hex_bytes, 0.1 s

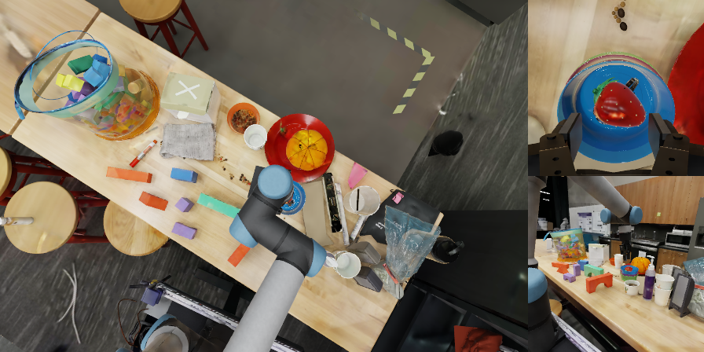R 60 930 49, 12 99 -5, 25 2 97, 48. Camera 1078, 0 99 11, 100 0 0

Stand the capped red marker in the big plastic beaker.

7EF7FE8107FB7F7819A4C
